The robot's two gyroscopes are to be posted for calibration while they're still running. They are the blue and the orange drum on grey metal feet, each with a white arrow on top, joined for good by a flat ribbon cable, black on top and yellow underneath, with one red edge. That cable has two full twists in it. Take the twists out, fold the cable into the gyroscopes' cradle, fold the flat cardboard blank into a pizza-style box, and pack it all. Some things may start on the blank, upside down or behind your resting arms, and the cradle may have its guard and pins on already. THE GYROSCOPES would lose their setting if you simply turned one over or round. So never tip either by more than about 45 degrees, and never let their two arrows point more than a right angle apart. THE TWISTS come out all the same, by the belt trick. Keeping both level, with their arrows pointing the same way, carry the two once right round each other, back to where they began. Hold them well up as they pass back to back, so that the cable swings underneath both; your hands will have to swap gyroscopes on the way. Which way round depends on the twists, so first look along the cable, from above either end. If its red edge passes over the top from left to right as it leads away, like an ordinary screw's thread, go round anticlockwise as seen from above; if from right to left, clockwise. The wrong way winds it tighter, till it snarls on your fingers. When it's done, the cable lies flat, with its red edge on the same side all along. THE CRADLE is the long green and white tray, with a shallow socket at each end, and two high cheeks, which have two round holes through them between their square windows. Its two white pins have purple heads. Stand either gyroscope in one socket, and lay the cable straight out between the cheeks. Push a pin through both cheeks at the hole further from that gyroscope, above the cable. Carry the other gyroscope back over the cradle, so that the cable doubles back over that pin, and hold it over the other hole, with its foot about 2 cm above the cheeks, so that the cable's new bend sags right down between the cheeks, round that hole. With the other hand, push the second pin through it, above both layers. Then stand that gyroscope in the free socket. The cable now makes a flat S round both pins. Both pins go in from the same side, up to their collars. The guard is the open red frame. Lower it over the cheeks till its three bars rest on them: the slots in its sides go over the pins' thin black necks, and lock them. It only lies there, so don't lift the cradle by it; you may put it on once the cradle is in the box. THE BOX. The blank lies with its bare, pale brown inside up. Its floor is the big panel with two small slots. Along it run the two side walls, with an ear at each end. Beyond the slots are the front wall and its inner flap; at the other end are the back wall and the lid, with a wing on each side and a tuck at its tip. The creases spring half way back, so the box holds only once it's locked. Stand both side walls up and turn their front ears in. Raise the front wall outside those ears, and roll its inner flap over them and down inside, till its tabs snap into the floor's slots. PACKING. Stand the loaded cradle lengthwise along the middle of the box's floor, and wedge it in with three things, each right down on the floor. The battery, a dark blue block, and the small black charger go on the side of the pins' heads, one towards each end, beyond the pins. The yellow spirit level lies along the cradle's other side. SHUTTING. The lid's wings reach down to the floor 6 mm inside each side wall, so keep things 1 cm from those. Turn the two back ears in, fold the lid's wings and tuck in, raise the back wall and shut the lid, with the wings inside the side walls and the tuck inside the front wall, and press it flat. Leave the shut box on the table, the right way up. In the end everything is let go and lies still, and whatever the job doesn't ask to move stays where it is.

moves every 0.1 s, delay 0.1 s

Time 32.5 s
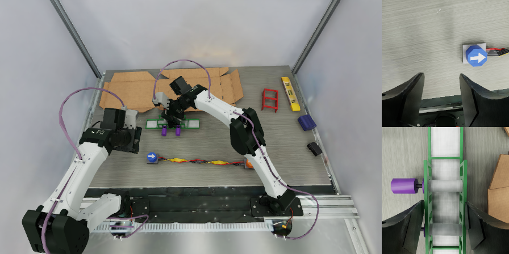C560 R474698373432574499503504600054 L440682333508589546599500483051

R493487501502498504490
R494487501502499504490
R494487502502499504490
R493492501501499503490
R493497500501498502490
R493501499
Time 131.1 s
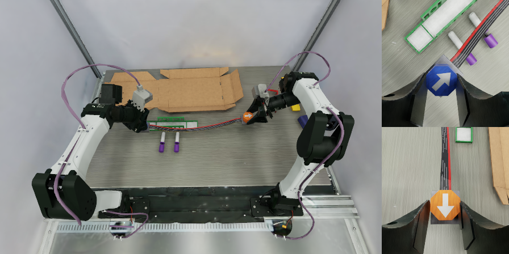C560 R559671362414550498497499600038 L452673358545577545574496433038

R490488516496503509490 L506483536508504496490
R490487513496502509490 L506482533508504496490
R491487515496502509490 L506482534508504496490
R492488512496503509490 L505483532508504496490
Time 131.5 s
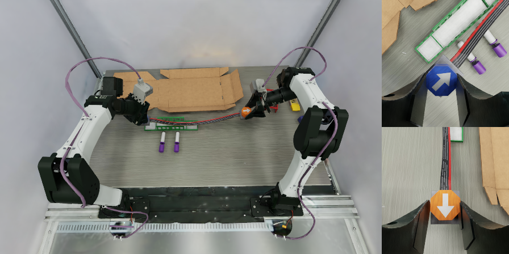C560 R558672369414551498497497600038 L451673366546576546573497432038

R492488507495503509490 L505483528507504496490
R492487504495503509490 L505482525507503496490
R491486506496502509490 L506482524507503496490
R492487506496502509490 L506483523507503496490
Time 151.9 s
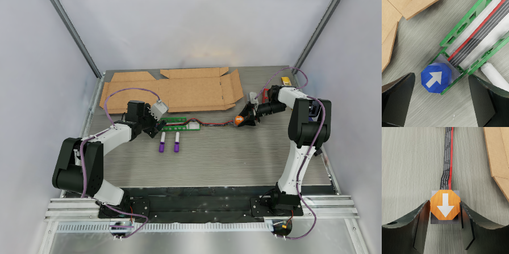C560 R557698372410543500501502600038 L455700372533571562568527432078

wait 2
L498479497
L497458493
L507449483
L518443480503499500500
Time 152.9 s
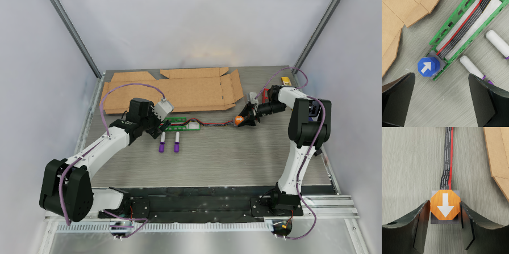C560 R557698372410543500501502600038 L465685361534571562565529430078

L527505469501488495500
L522508474503483492492
L519506483506479489492
L516503492509475486488
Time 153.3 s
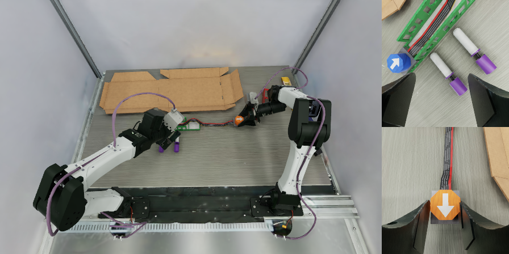C560 R557698372410543500501502600038 L473690350531572563571527434071

L515501496511474484494
L514499499513473482490
L513499500514472481493
L512499501514471481489
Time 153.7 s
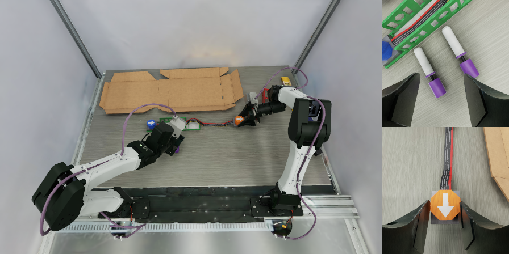C560 R557698372410543500501502600038 L477695346524565572584523451059

L512500502514471481493
L511502502513472482489
L508502502512474483493
L506500502511477484495
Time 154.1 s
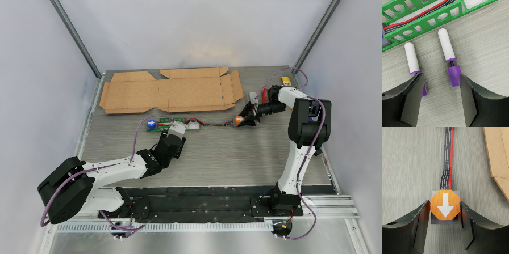C560 R557698372410543500501502600038 L481698344515555582595516472047

L503496504510482487500
L503496503509484489494
L503498501508485490494
L504501499507486491495
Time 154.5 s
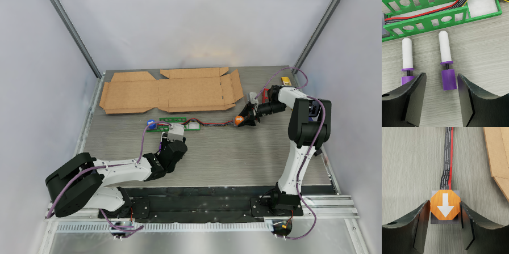C560 R557698372410543500501502600038 L482698344508549587599509486041

L504502498507486491500
L502500499507487492500
L501498501506490493500
L500496502505493495500
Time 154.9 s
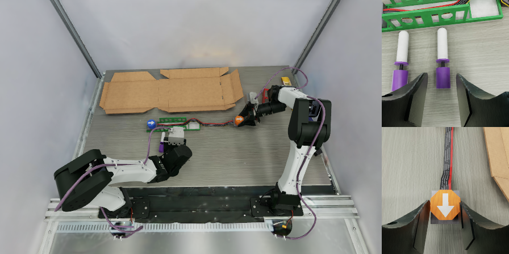C560 R557698372410543500501502600038 L483700343503546589600504494041

L500495502504494496500
L499496501503496498500
L499497501503496498500
L500497501503497499500
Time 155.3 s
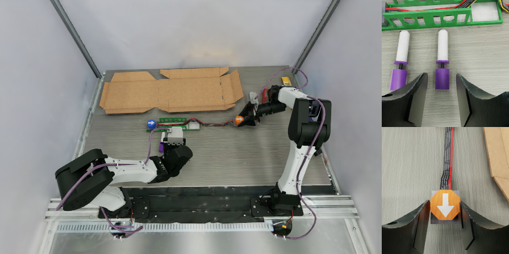C560 R557698372410543500501502600038 L483700344502545589600502497041

L500497501503497499500
L500497501503497499500
L500497501503497499500
L500497500503497499500
L500497500502498499500
L500498500
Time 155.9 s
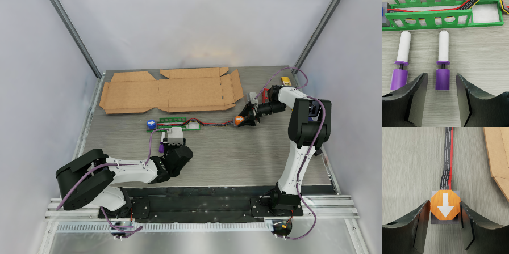C560 R557698372410543500501502600038 L483699344501544590600502498041

L500498501
hold
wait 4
L500504500
L500510500501501500500
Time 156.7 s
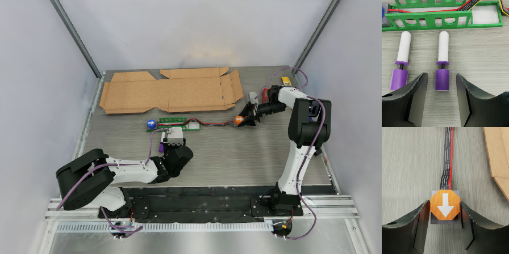C560 R557698372410543500501502600038 L483699344501543590600501499041

L500514500
L499516499500502501500
L500512500
L501510500500503500500
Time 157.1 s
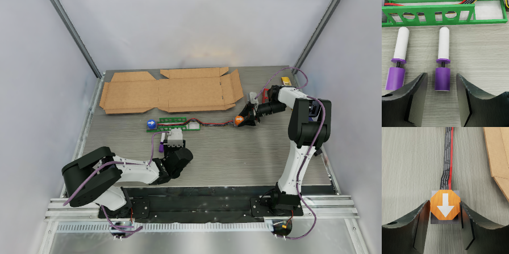C560 R557698372410543500501502600038 L483703344501543590600501499041

L501510500500503500500
L500511500499504501500
L501511499499504501500
L502508499499504501500
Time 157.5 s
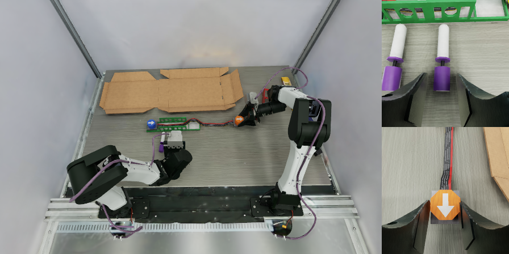C560 R557698372410543500501502600038 L483706344502541591600500498041

L502506499499504501500
L502504499498504501500
L501504499498504501500
L501504498498504502500
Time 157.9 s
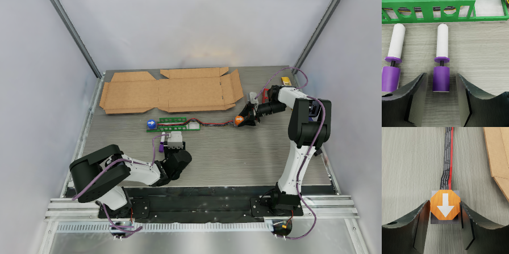C560 R557698372410543500501502600038 L483706344502541591600499498041

L501505498498504502500
L501505498497503502500
L501505498497503502500
L501505498497503502500
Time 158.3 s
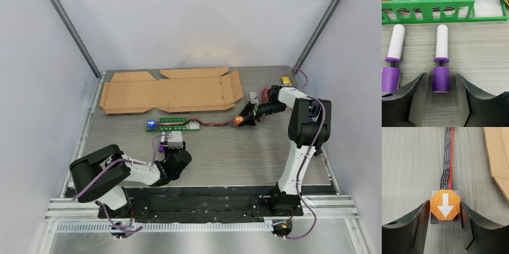C560 R557698372410543500501502600038 L483705344503540591600499497041

L501505498497503502500
L500505498497503502500
L500505498497503502500
L501505498497503502500
L501505498497503502500
L501505498497503502500
L500505498497503502500
L500505498497503502500
L500505498497503502500
L500505498497503502500
L500505498498503502500
L499505498498502502500
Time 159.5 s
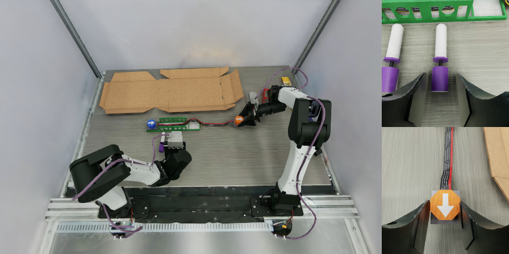C560 R557698372410543500501502600038 L484706344503541591600499497041

L499504498498502502500
L499504498498502502500
L499505498498502502500
L499505498498502502500
L499505498498502502500
L499504498498502502500
L499504498498502502500
L499504498498502502500
L499504498498502502500
L499504498498502502500
L499504499498502502500
L498504499
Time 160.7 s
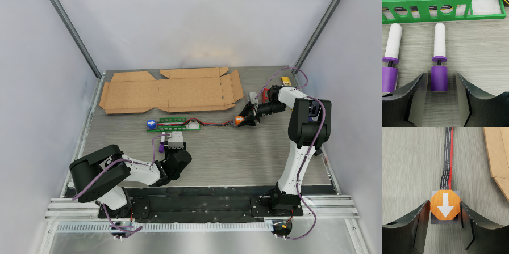C560 R557698372410543500501502600038 L484706344504542591600500495041

L498503499
L498502499
L498502499
L498502499
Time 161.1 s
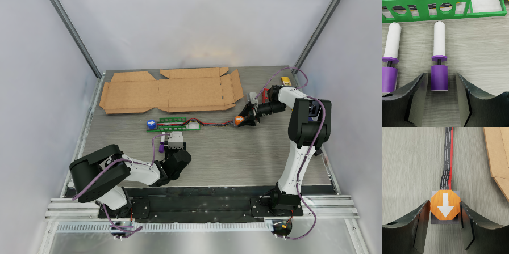C560 R557698372410543500501502600038 L484707344505542590600500495041

L498501500
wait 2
L499501500500500501460
L499501500500500501460
L499501500500500500475
L499501500500499500479
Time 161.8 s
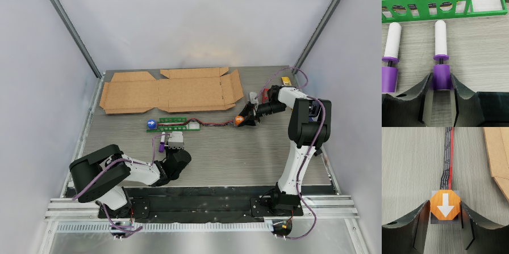C560 R557698372410543500501502600038 L484707344505542590600501494022

L499501500500499500479
L499501500500499500479
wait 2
L504497499500498500490
L508493498501496500490
L512489498501493500490
L516486498502492500490
L515485501503492499490
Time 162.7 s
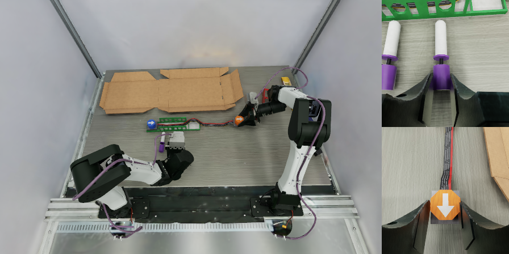C560 R557698372410543500501502600038 L486706343502544590600502497022

L510485505504492498490
L504488506504493499490
L502489505504495499490
L503488505504496498490
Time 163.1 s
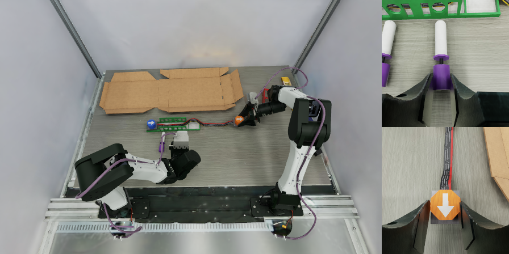C560 R557698372410543500501502600038 L487705343498544590600503501022

L505487505504497497490
L505487505504497497490
L506487505505497497490
L506487506505497497490
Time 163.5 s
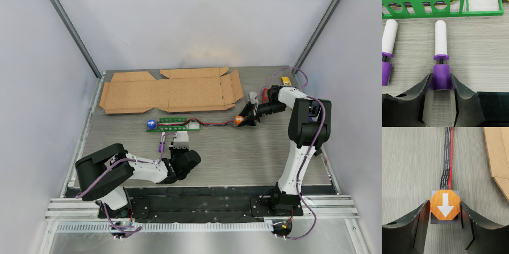C560 R557698372410543500501502600038 L487706342498544590600504501022

L506486506505497496490
L506486506505497496490
L506487505505497496490
L506487505505497496490
L506487505504497496490
L506487506504497496490
L506487506505497497490
L506486506505497497490
L507486506505497497490
L507486506505497497490
L507487506504497497490
L507487505504497497490
L506487505504497497490
